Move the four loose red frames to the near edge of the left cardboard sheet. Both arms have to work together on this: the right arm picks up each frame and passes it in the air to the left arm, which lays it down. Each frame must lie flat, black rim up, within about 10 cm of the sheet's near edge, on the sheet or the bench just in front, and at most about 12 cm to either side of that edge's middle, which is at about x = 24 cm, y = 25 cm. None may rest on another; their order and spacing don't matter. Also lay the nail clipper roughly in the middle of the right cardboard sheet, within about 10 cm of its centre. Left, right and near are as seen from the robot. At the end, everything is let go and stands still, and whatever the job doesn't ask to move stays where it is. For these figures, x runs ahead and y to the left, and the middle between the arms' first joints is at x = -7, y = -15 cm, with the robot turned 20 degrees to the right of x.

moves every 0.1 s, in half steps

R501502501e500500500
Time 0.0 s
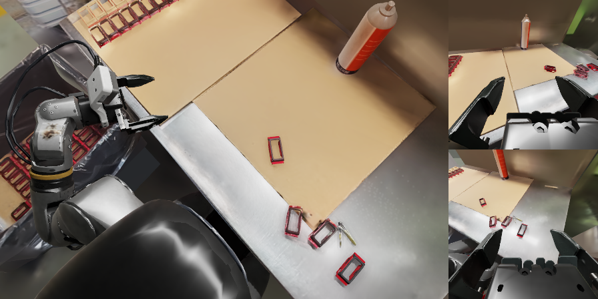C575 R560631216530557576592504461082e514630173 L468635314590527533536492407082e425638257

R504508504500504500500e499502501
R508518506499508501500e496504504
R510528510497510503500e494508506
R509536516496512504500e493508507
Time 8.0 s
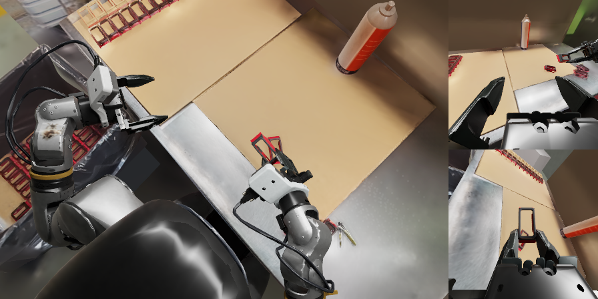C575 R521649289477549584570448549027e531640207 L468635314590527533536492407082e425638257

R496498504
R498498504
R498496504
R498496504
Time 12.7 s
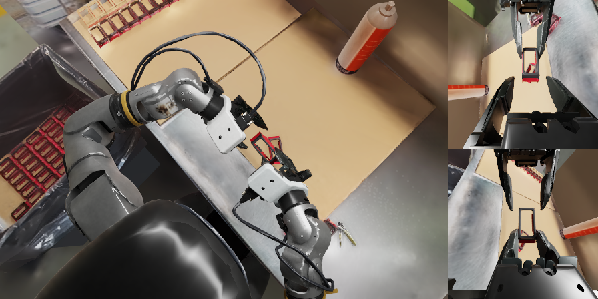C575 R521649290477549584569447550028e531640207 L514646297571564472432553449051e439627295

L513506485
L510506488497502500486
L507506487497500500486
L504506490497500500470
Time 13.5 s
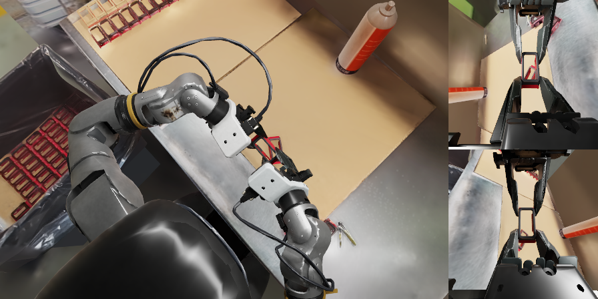C575 R521649290478549584569447549028e531640207 L516647295571565472432552449027e440628296

R499498499500498500524 L500500494
R499496499500498500524 L499498496
R506488494500500500516 L494490503
R513480488 L488482511
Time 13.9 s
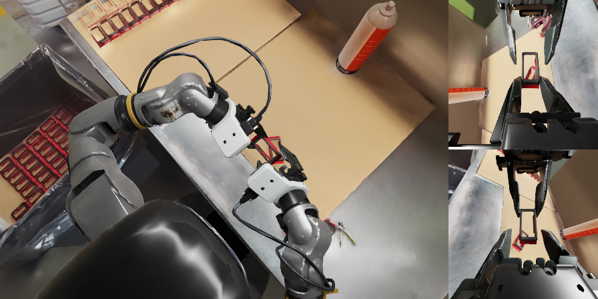C575 R520648289476549584568447551050e532640207 L516646295571564472432553449027e440628296

R517472483 L485476514
R519472482 L484474515
R514482489 L488482511
R509492495 L494490506
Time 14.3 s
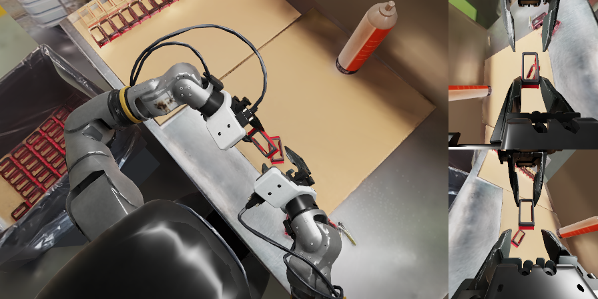C575 R522644287476549584568447551050e533639206 L514642297571564471432553450027e439626296

R506498497 L497498503
R504498499 L497500503
R507500499 L497500503
R507500499
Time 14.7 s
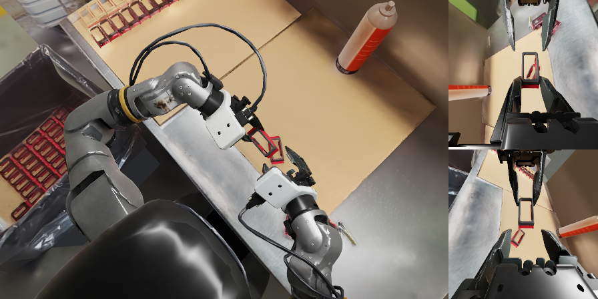C575 R523644287476549584569447550050e533639206 L514642297571564471432553449027e439626297

R504500499
hold
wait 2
L498502510496492501490e497500497
L493504539484474498490e489502491
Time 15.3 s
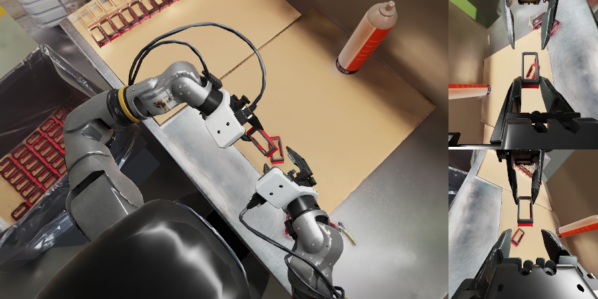C575 R523644287477549584569447550050e533639206 L514643298572564472433552446027e438626296

L481510584468446495490e476504484
L458516633455416490490e465504475
L423526672448392486490e458502468
L373536695447372484490e453498462
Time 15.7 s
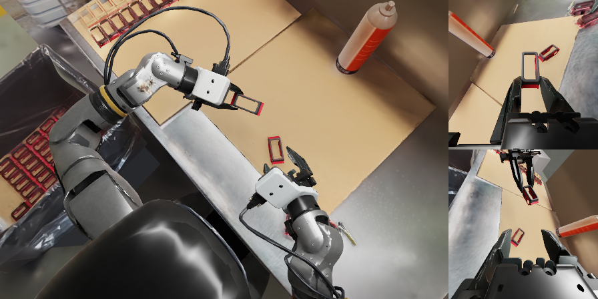C575 R523644287477549584569447550050e533639206 L503649321582557497474532409027e432626291

L319544699448358486490e450492459
L270548679455354488490e452488458
L237544645462356489490e456482459
L227536599470368492490e460480461
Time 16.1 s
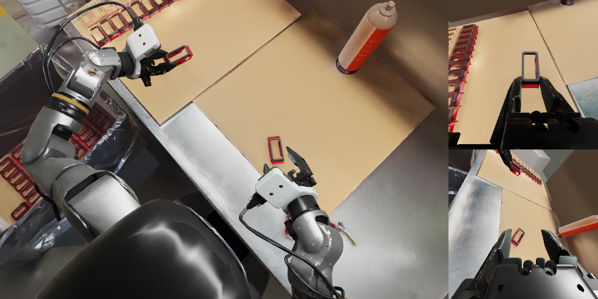C575 R523644287477549584569447550050e533639206 L468658348567560544549508413027e424624284

L247522556478386494490e467478468
L296512523485410495490e475482474
L367504505492440497490e483488483
L436502500496470498490e493494493
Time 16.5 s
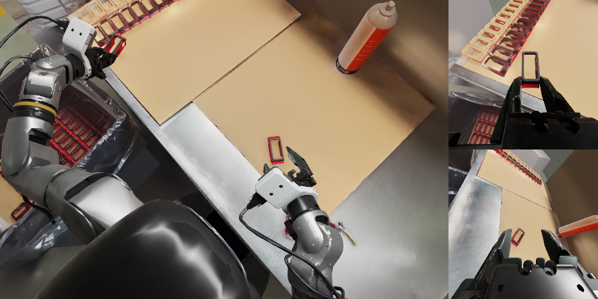C575 R523644287477549584569447550050e533639206 L431661355535565568589499455027e419621279

L476502498497490500490
L490502498
L493502498
L496500498
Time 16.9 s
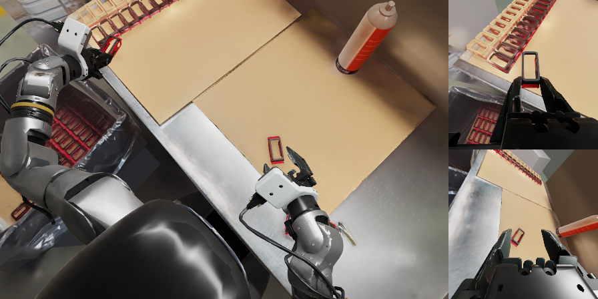C575 R523644287477549584569447550050e533639206 L428662354533565569591498459027e419621279

L496500498
hold
hold
hold
R503500503501504504500e499500501
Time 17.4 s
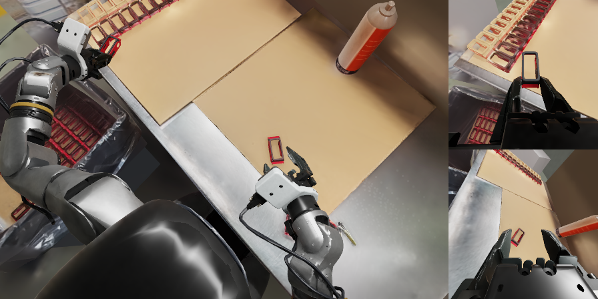C575 R523644287477549584569448550050e533639206 L428662354532565568591498459027e419621279

R508500512500512514500e498502507
R515504522498524527500e498502516
R525514529495534538500e497502525
R528526529488540545500e496504531
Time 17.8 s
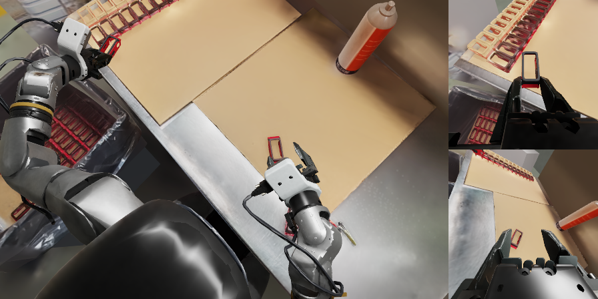C575 R526645290483547587583460538050e533639209 L428662354532565568591498459027e419621279

R526544525479544548500e495502535
R521556516471544545500e496500537
R510568502464540540500e495500535
R497570491460532533500e493498534
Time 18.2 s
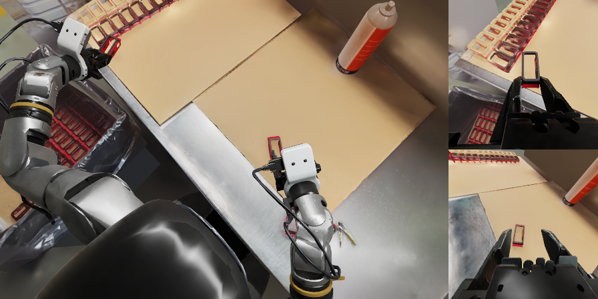C575 R530654293492558581598488518050e532639215 L428662354532565568591498459027e419621279

R489564486461524526500e495498530
R486550483467514518500e497498525
R488532487477506511500e497498517
R492514494490502504500e498498510
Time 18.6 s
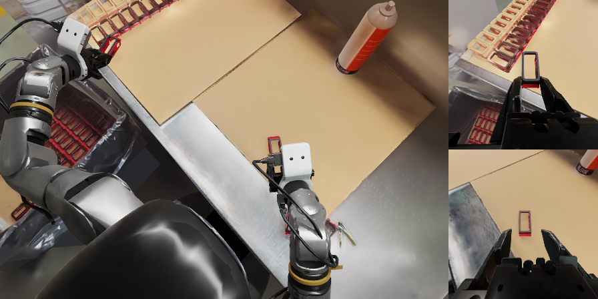C575 R528661290492571571599500510050e532639218 L428662354532565568591498459027e419621279

R494504500
R496500501
R496500501
R494500503
R496498504
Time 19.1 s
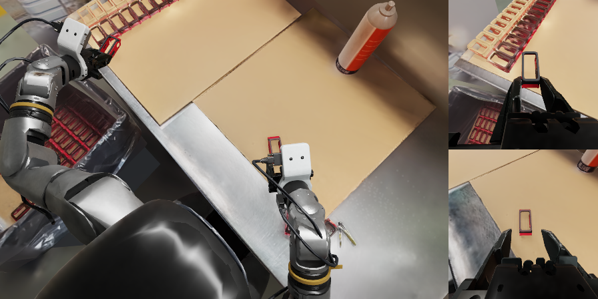C575 R528662290493571570600501510050e532639218 L428662354532565568591498459027e419621279

R496498504
hold
hold
R497508506 L503508503
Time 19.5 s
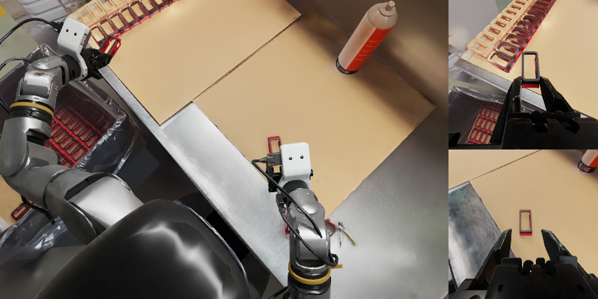C575 R528662290492571570599501510050e532639219 L428662354532565568591498459027e419621279

R497516511 L504516504500502500490
R498520516500498500500 L503524506
R498522516 L503528506500504500490
R500522514 L503528503
